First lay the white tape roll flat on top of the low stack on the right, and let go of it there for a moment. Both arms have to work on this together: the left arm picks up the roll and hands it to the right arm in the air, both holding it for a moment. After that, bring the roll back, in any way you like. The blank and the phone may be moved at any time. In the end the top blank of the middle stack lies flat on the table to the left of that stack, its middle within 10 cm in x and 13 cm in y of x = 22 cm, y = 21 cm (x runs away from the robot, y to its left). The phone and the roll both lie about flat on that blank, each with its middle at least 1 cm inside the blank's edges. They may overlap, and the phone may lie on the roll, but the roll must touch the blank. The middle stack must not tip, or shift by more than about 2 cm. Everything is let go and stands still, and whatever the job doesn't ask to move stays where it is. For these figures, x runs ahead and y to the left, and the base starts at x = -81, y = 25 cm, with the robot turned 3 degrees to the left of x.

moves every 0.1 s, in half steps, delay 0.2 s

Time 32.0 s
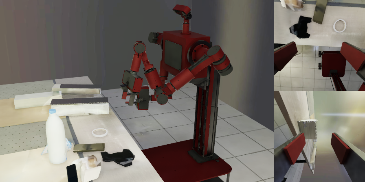C519 R477688753401498488502400500052e558700839 L483651646477597489461501592092e530651662 E500545

B515487500
B515487500
B515487500
B515488500
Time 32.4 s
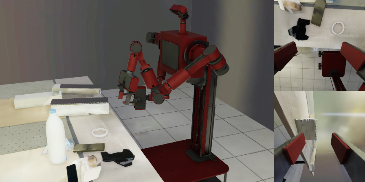C519 R472688755401498488502400500052e553700841 L478651648477597489461501592092e526651664 E500545

B515488500
B515488500
B515488500
B515488500
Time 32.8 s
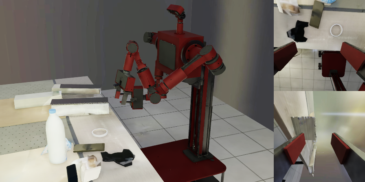C519 R468688756401498488502400500052e549700842 L473651649477597489461501592092e521651665 E500545

B515488500
B515487500
B512490500
B508493500
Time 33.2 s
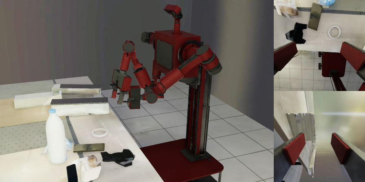C519 R463688757401498488502400500052e544700843 L468651651477597489461501592092e517651666 E500545

B504496500
hold
hold
hold
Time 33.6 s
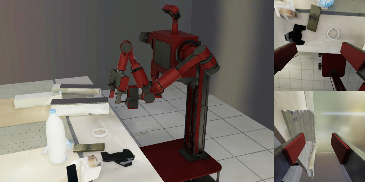C519 R461688758401498488502400500052e542700844 L466651651477597489461501592092e514651668 E500545

L491504505502502501500e499500502
L469514524504506502500e499502508
L440526551507510503500e498504514
L418542579513512505500e497508523
L407556604517514505500e499510530
L403568631524516504500e497510533
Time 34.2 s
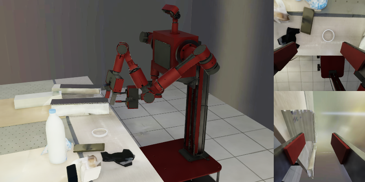C519 R461688758401498488502400500052e542700844 L454657661473596497467494594092e514652671 E500545

L408576655530514501500e498510536
L421582671535510499500e499510539
L436580677538506498500e501512539
L452578673537502494500e500510537
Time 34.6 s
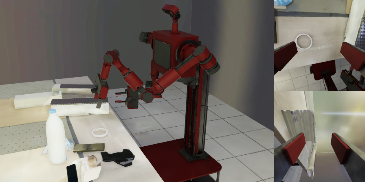C519 R461688758401498488502400500052e542700844 L434673693472594520477473593092e513654678 E500545

L468570662536498491500e501508535
L478558642534494492500e502508531
L487546616529494493500e502508527
L493534584521494491500e501502520
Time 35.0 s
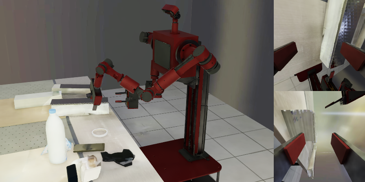C519 R461688758401498488502400500052e542700844 L426688728476586545473450582092e514656685 E500545

L497520549511496494500e500500511
L499504517e500500504
hold
hold
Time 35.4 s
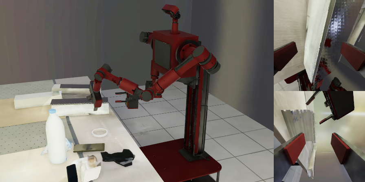C519 R461688758401498488502400500052e542700844 L425693740479582553469443576092e514657688 E500545

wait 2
R489498495 L502502501
R481496494 L504504500
R480496496 L506504500
R482496497 L506504502
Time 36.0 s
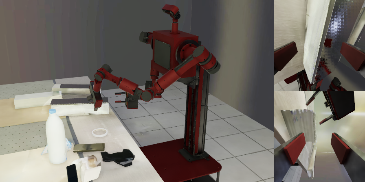C519 R459688758401499488501400500052e541700844 L425694741479582553469443576092e514657688 E500545

R482496497 L506504502
R488498497
R490498498 L503502499
R489498495 L503502499
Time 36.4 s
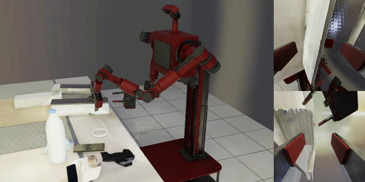C519 R455688757401499488501400500052e539700842 L426695741479582553469443576092e515659688 E500545

R488498497 L504502500
R488496497 L504502500
R490496498
R492498499 L502502501
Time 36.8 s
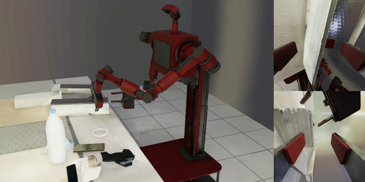C519 R453687756401499488501400500052e537700842 L427695741479582553469443576092e515660688 E500545

R493498497497500501500
R493498497 L502502501
R494498500
R494498498e505498498 L503500499
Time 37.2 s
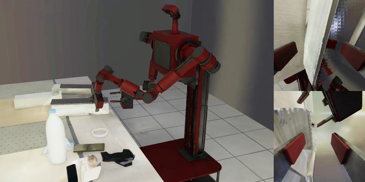C519 R451687756401498488502400501052e536700841 L427696741479582553469443576092e516660688 E500545

R494498498
R496500500 L502500501
R496500498 L502500501
R496498498 L500504500
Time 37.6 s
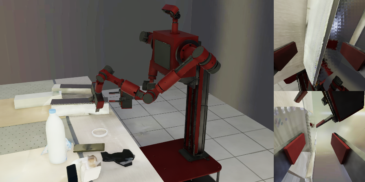C519 R450687756401498488502400501052e536699841 L428696741479582553469443576092e516661688 E500545

R496498500 L500504500
R496498500 L500504500
R496498498 L500504500
R496498498 L500504500
